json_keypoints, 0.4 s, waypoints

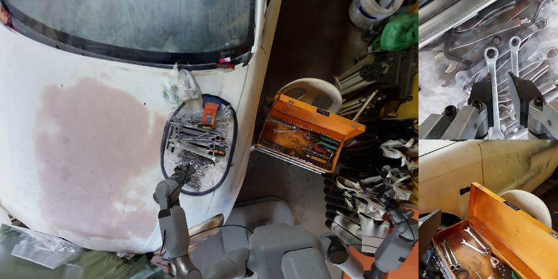R 300 -457 132, 90 35 -26, 36 -93 -1, 100. L 464 393 77, 23 -22 -95, -86 -50 -9, 15. Camera 514 274 1492, 5 -1 -100, -16 -99 0
{"right": {"points": [192.1, -499.4, 162.8, 278.5, -401.2, 132.7, 321.9, -513.5, 131.6]}, "left": {"points": [436.4, 419.1, 190.8, 448.4, 383.7, 75.4, 478.9, 401.6, 78.6]}}

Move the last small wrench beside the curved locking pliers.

{"left": {"points": [578.0, 300.2, 224.2, 579.0, 291.3, 103.2, 612.0, 303.7, 107.8]}}
